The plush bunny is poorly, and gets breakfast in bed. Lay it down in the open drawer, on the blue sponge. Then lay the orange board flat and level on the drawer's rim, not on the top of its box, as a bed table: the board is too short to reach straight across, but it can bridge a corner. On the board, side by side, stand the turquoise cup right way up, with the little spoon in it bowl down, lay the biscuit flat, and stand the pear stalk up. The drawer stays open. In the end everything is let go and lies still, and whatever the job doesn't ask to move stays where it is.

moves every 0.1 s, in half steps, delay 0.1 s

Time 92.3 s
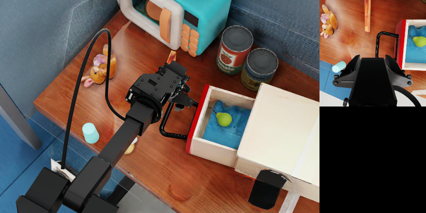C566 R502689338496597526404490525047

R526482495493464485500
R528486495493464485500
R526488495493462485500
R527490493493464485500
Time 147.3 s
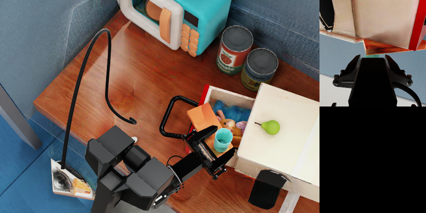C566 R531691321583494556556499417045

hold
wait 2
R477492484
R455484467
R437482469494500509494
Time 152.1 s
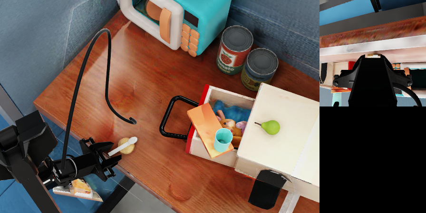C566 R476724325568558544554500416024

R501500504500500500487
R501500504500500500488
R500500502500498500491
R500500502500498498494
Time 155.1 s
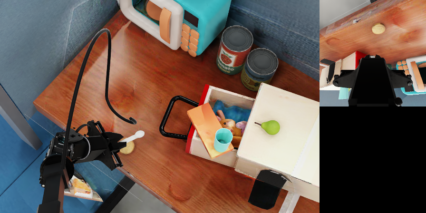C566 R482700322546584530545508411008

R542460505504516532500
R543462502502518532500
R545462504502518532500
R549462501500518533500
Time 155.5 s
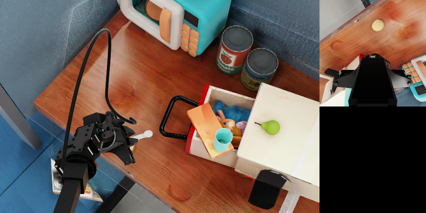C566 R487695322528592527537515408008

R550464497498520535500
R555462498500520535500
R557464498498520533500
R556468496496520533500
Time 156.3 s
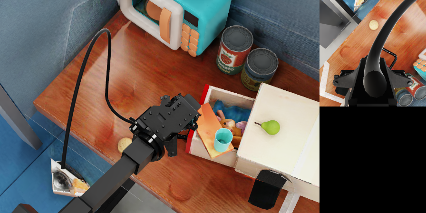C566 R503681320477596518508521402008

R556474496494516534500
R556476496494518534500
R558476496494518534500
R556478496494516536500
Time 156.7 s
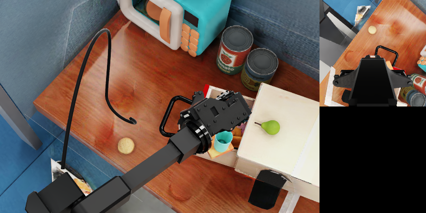C566 R512675319455588517495517402008

R556480496494516536500
R568486494494514525500
R580490492497510515500
R580492492496510513500
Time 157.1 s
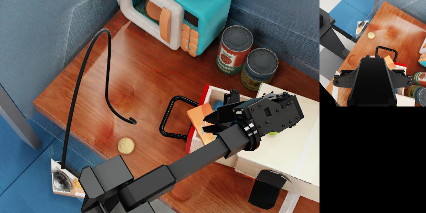C566 R523671318439578518486512402008

R550520497497508507500
R522544500
R506544501
R502538500
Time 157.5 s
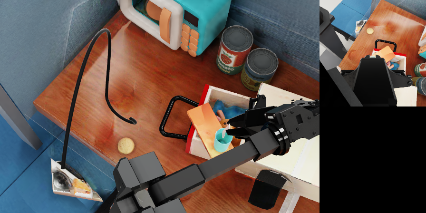C566 R529674318437575520482511402008

R502532502498500500500
R504528499
R504526499
R506522499
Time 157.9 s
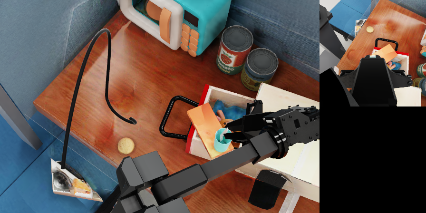C566 R529679318436574520482511402008

R506520499
R504520499
R504522499
R502516500498498498516
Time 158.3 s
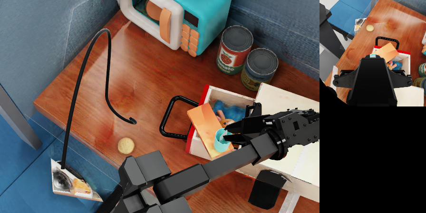C566 R529682318436574520482511402008

R504512499498498498516
R504508499497500496510
R504506499
R504506499
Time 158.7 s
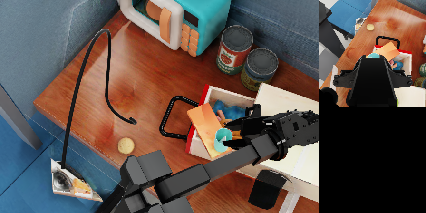C566 R529683318436575520483511402023

R502506500
R502504502
hold
hold
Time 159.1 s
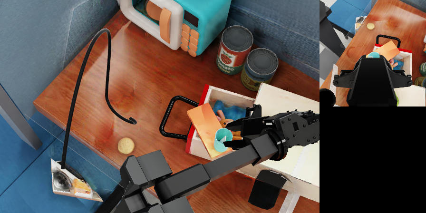C566 R530683318437575519483510402023

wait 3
R506488497500502500500
R511474496
R486460501495508493500
R461450507491514485500
R441470511492512481530
R430498515492510481530
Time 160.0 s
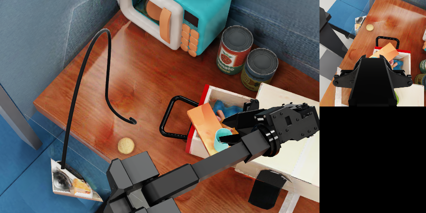C566 R525677319445581520475507403035

R425512514491510483518
R449506509494506491500
R449510509494506491500
R443522512491512485500
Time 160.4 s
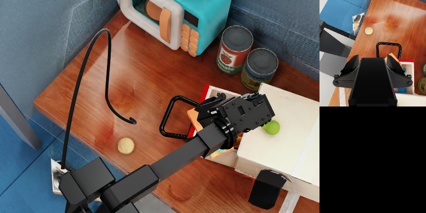C566 R515680321452586518470503405053

R431526513491512483500
R449514509496504489500
R453520509494504491500
R449532511492512487500
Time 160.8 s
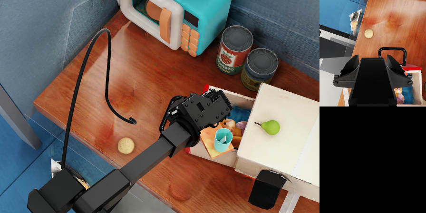C566 R504686323462591516462501407053

R437538511491510485500
R453524509494504491500
R457528508494504491500
R457542508493510485500
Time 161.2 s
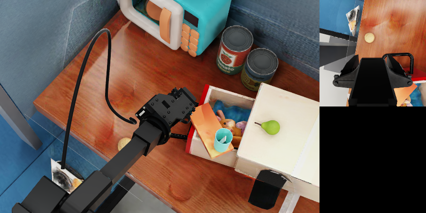C566 R496693326471595514454499411053

R447552508489508486500
R458536506493504493500
R467540506493504493500
R469556506490512488500
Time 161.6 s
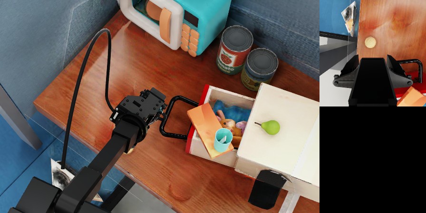C566 R488701327481598511448499415053

R464564502488510488500
R470546501490504492500
R482540499493502493500
R490540500495506493500
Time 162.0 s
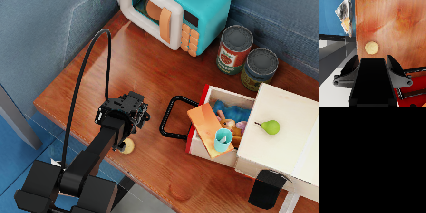C566 R483711328490599506441499419053

R491538496493506493500
R493530497493504495500
R494524499495504497500
R495520497
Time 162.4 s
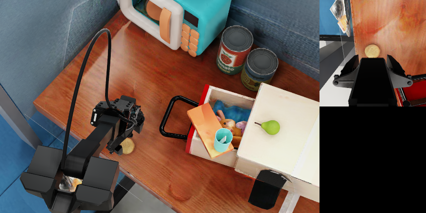C566 R482718328495600502438499422053

R496516499497502496500
R497516496495504497500
R496516499497504496500
R496516499
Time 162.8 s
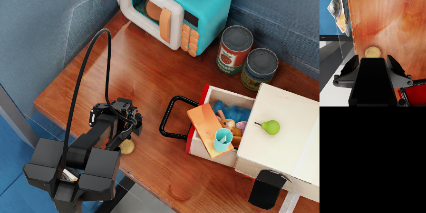C566 R482721328497600501436499423053

R498510498
R500504498
hold
hold
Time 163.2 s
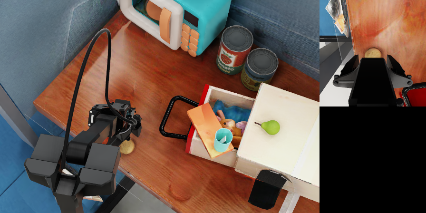C566 R481723328498600501436499423053

hold
R500516500
R500532498
R499532494
R499524494
R500512498496502501494
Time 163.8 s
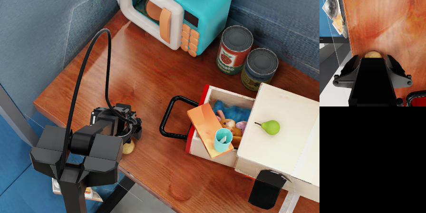C566 R481728328498600501436500423053

R500504498498502500494
R500502500500500500487
R500502500500500500487
R502502500500500500487
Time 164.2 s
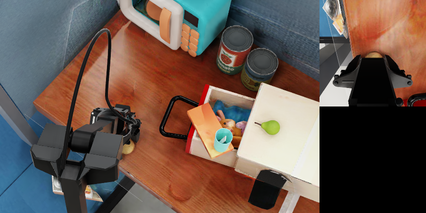C566 R481728328498600500436499423038

R502502500500500500487
R502502500500500500487
R500502500500500500494
R500502500500500500494
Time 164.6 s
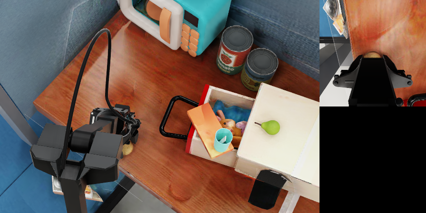C566 R481728328498600500436499423036

R503484504500500500494
R503464506502502500504
R501428506
R503398504
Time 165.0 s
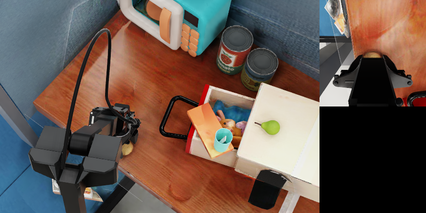C566 R481725327498600499436498423036

R502428510
R502468512506500499500
R503492504
R502494502
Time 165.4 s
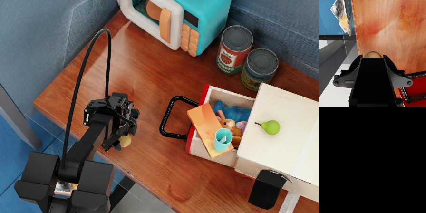C566 R481715328498600501436499423036

R501492504
R501492504
R502494502
hold
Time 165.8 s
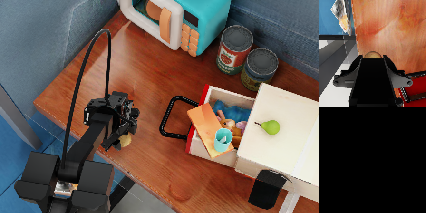C566 R481714328498600500436499423036

hold
R522478500502510500500
R544456498500520500500
R575440501502528498500
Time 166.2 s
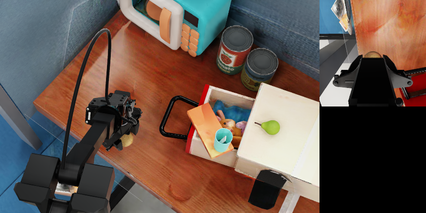C566 R483712328498600499433498426036

R596436501504534497500
R591448500502532500500
R581460498502528500500
R573466497500524500500
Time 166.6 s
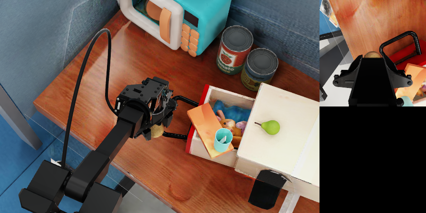C566 R501699328499600501418500443036

R546480498500516500500
R546484498500516500500
R558482496498520500500
R567478498500522500500
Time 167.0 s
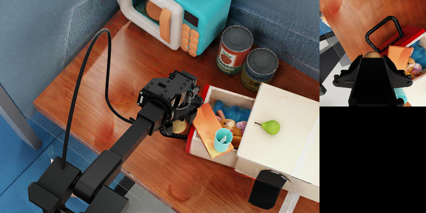C566 R510694328499600501413500452036

R550486497500516500500
R536510498500512500500
R528524499498510502500
R524528500498508502500
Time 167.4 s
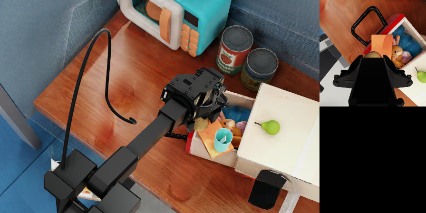C566 R519693327499600501408500461036

R522524500500506500500
R516518501502506500500
R513514504
R513514502500506500500
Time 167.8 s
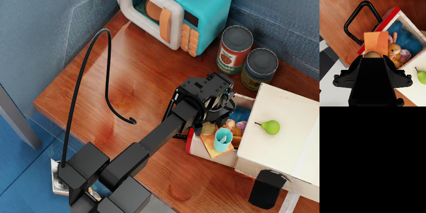C566 R523696327499600500407499464036

R509512503
R504512501
R500516500
R500516498
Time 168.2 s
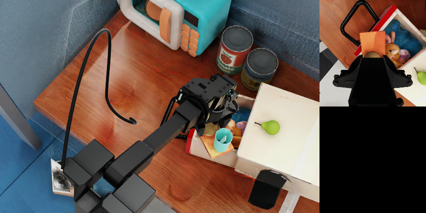C566 R524698327499600501406499466036

R500510498500500502516
R497510496498500502516
R498510498498500502510
R498510498
